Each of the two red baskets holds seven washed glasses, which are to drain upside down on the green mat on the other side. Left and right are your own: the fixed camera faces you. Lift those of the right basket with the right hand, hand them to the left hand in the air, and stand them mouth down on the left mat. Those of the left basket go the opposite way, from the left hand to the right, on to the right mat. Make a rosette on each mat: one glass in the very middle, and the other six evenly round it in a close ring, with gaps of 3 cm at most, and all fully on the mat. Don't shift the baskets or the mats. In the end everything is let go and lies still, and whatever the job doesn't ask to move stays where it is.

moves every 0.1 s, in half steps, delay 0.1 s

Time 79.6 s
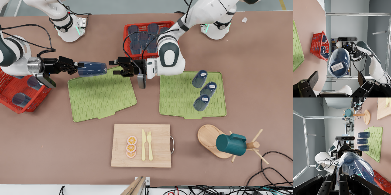C569 R424678360600503499497600501008e359597451 L450686361400500502500400500090e595620416

L417514491501508498500
L423520486
L430524484
L441524482
L451524482
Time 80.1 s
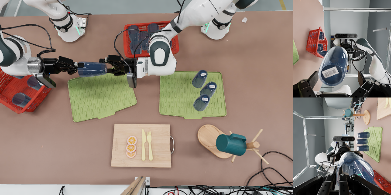C569 R424678360600503498497600501008e359597451 L440684363400499506501400500090e590624415

L463522483
L475522484
L481520486
L483520485
L485520487500502497460
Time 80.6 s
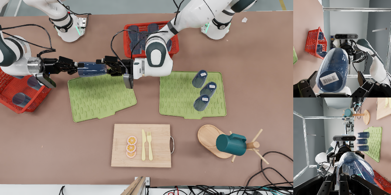C569 R424678360600503499497600501008e359597451 L436684362400499506501400500090e587627414

L484520488500502497460
L484518488500500497460
L484508491500500500460
L488500493500500500460
R506500502 L491498496500500500460
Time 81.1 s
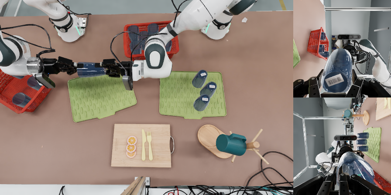C569 R423679360600504498496600501008e359597451 L435687361400501506499400500065e586628413

R508500503 L492498497500500500460
R509500504 L494498498
R511500505 L496498499
R512500504 L496498499
R512500504 L496498499
R511500505500498500529 L496498499
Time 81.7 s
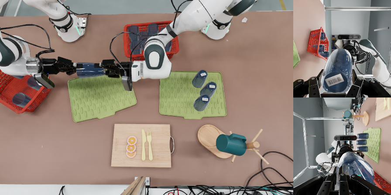C569 R423679360600504497496600501008e359597451 L435687361400501507499400500065e586629413

R509500504500498500529 L496498499
R495500506500498500529 L511498498
R478500506500498500518 L527498497
R449500505500498500505 L557498497
R425498504 L581498498
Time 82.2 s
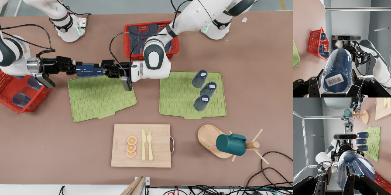C569 R423679361600504499496600501037e359597451 L435688360400501506499400500065e586629413

R405500505502502501500 L605496502
R395504505502504504500 L619494510
R395508508505508511500 L627494516496504495490
R400510511507510518500 L628496522493506490490
R405510515511512525500 L626498528489508482490
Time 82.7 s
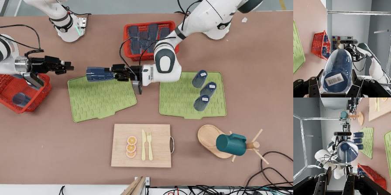C569 R407681362600509498492600503037e356596453 L448690355400502505498400498065e593625412

R408514517512514531500 L626500528487510473490
R409516523512518534500 L626504528488512466490
R409518525511518535500 L627506526487512463490
R409520530512518534500 L627508523488510462490
R409520530512518534500 L628512522488510459490
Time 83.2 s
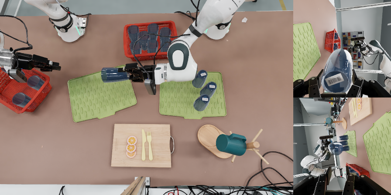C569 R390685365595530493471595512037e353594462 L466692355402519511482402508065e600615418

R409522530512518534500 L626516521488510459490
R410524528512518534500 L627516519488508459490
R412524529511518533500 L627518519490508460490
R412524529511518533500 L626518521490508460490
R412524529512518534500 L626518521490508460490
